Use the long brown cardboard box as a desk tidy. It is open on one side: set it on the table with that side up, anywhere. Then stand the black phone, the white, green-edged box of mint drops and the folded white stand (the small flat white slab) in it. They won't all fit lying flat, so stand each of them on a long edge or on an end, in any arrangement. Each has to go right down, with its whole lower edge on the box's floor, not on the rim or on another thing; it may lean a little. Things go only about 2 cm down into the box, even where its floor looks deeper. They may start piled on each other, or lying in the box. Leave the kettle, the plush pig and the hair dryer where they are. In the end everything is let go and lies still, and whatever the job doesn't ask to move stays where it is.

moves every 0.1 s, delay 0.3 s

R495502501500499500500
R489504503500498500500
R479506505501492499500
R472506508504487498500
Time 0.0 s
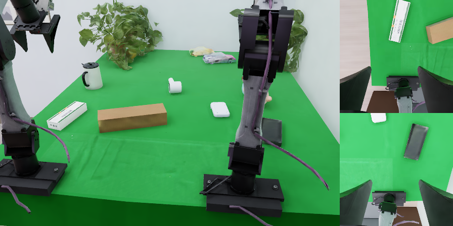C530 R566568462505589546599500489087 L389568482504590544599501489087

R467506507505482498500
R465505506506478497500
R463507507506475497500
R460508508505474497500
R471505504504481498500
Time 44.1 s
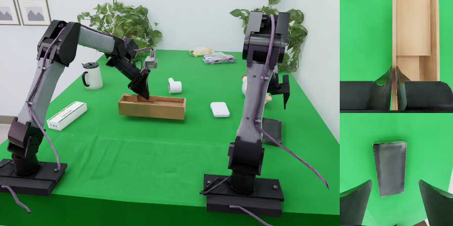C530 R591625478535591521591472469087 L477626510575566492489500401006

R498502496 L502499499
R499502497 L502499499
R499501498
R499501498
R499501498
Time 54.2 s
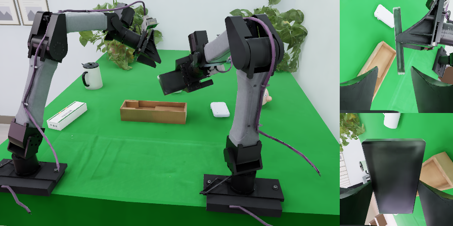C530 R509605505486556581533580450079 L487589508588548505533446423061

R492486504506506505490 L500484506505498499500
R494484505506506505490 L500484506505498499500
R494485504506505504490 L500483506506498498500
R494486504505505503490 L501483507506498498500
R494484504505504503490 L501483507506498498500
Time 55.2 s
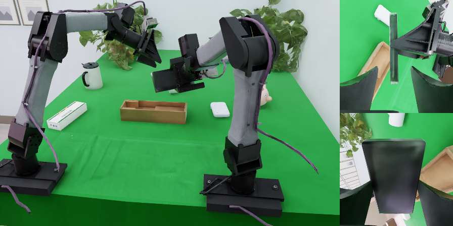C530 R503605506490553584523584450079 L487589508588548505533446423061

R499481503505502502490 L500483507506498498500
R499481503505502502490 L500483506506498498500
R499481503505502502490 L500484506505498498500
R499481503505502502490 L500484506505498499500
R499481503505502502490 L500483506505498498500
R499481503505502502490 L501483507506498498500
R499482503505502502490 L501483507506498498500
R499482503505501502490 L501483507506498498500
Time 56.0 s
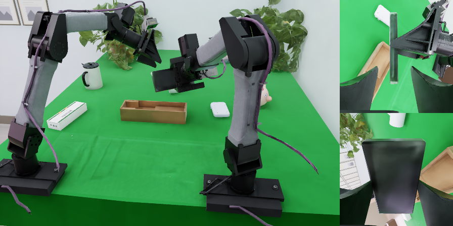C530 R503605507490553585522584450079 L487589508588548505533446423061

R499483503505501502490 L501483507506498498500
R499484502504500501490 L501483507506498498500
R499484502504500501490 L500485506505498499500
R499485502504500501490 L499488504504498499500
R499485502504500501490 L499492502
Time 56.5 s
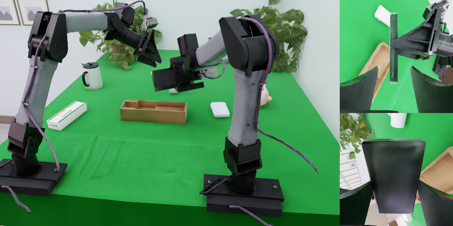C530 R503604507491552585521585451079 L488588508588547506533447422061

R499485502504500501490 L499493500
R499485502504500501490 L499494499
R499485502504500501490 L499494499
R499485501504500501490 L499494499
R499486501503500501490 L499494499
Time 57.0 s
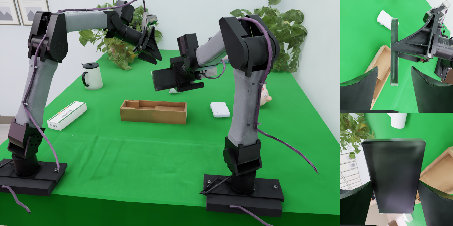C530 R503604507491552585521585451079 L488587510588546508534449421061

R499489501 L499494499
R500492501 L499494499
R500495500 L499494499
R500495500 L499494499
R500495500 L500497497
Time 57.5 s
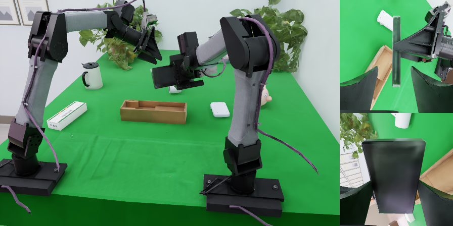C530 R503602507491550586520586453079 L488587510588546508534449421061

R500495500 L502500496
R500495500 L505509491499500500500
R500495500 L507518486498501500500
R500496500 L507520484
L505516485
L502508487
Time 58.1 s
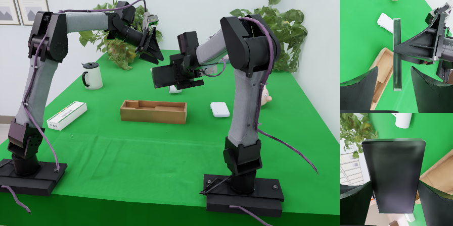C530 R503601507491549587520586453079 L490588510589545509533450420061

L500503489
L499500490
L499498490
L499496490
L498495491
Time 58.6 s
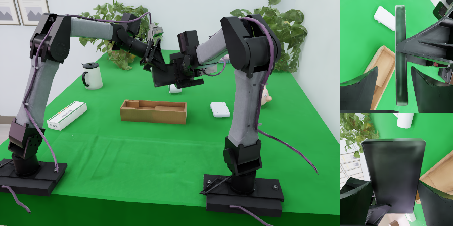C530 R503600507491549587520586454079 L494597507589546507533448421061

L498494491
L498495491
L497493491
L497491492
L496489494
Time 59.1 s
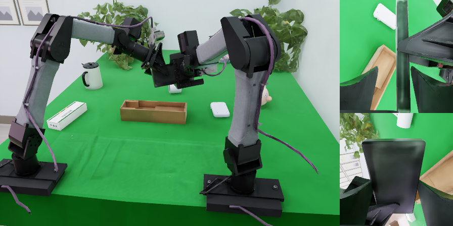C530 R503600507491549587520586454079 L495601506589546507533448421061

L496488494501499499460
L496488494501499499460
L496488494501499499460
L493492499502498500478
L492493500502498500482
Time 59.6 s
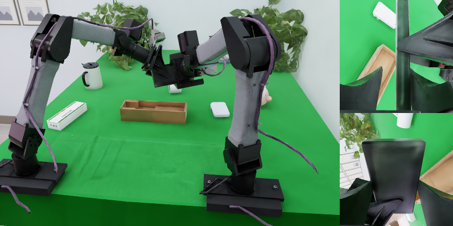C530 R503600507491549587520586453079 L496601504589546506532448421033

L492493501502497500482
L492493501502497500482
L492493500
L491493500
L491493500
L491493500
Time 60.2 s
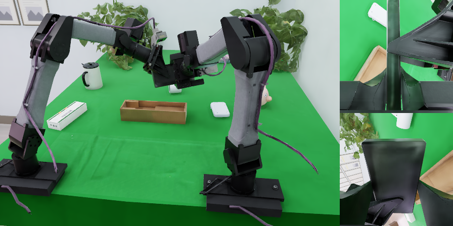C530 R503600507492549587520586453079 L497600503589545504530447421019

L491493501
L492493500
L493493501
L493493501
L493494501
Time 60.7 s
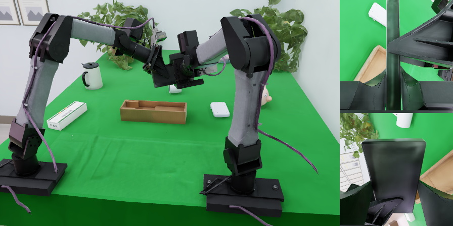C530 R503600507491549587521586454079 L497600503589545505531448420019

L493494501
L494493501
L494494501
L494493501
L494493501
L494493501
L494493501
L494494501
L494494501
R502501501 L495494502
R501502501 L496495502
R501502501 L496495502
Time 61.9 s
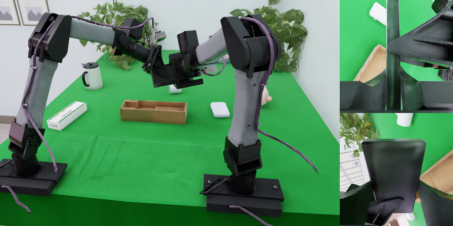C530 R502600507490549587520586454079 L496600502589546506532448421018

R501502501 L496495502
R502502501 L496495502
R501502501 L496495502
R501502500 L497495502
R502502500 L497496502
R502503500 L498496502
R502503500 L497496502
R502503500500501500514 L497496502
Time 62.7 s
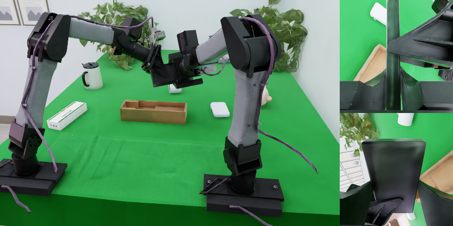C530 R502600507489548587520587454079 L496600502589546507533449420018

R502503500500501499508 L498496501
R502503500499501499507 L498496501
R503508499498500498500 L501497498
R502510498497500498500 L504496494
R502511498497500498500 L504496494500503499490
R502510498497500498500 L504496494500503499490
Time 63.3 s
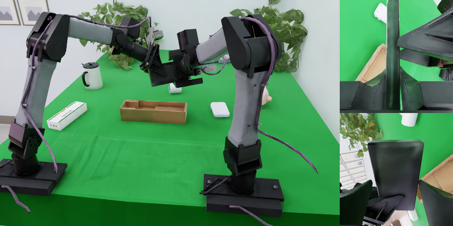C530 R502598508490546588518588456086 L494600504588546509535449422018

R502511498497499498500 L504496494500503499490
R503508494497499498500 L504496494500503499490
R504505489497499498500 L504496494500503499490
R508499477497499497500 L505496494500503499490
R511494468497499497500 L505496494500503499490
R513496465495495494500 L505497495501503499490
R513509467490492490500 L505496496501503499490
R513522474485486485500 L504496496502504499490
R513521481484482483500 L503496497504505499490
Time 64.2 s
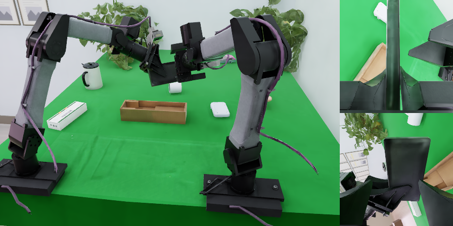C530 R504588502489543590517590459086 L493600504588546509535448422018

R514510490486478483500 L502495498509509499490
R514505494487476483500 L500495497512512500490
R516509499487474482500 L497494498516516500490
R518519502485473482500 L497490500521520499490
R520525505484473482500 L497487502524522497490
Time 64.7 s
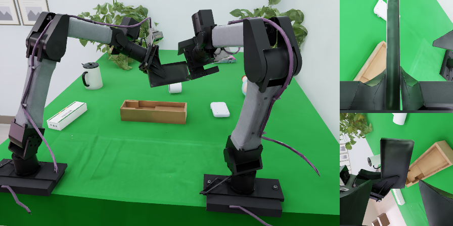C530 R513586494487558581535579449086 L492601503587549507535450421018

R522525507484472483500 L498487503526524496490
R523525510485472484500 L497491502525524497490
R525527512486472484500 L498492502525525497490
R526531514486472484500 L500494503525525496490
R527533515485472484500 L502497503525525496490
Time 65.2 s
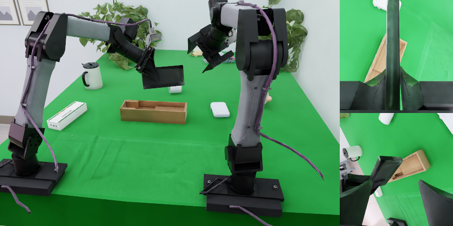C530 R524584497483573566561560449086 L486603502585553501521467408018

R528537516485473485500 L504509503521521496490
R528540516485473485500 L506520503517518496490
R527544515485474486500 L507530501510513496490
R526548515484474486500 L506541496503510498490
R525553513484475485500 L506537494499507498490
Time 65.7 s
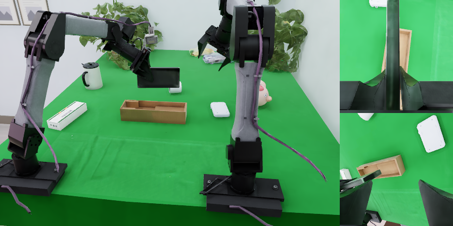C530 R536589504484586549583538460086 L483603503583556496500494400018

R524557511484475484500 L507531494497506498490
R522561507483476484500 L507522494496506498490
R519564504483477485500 L507517494496506498490
R513553500486483489500 L507514494497505498490
R509551495486486491500 L507513494496505498490
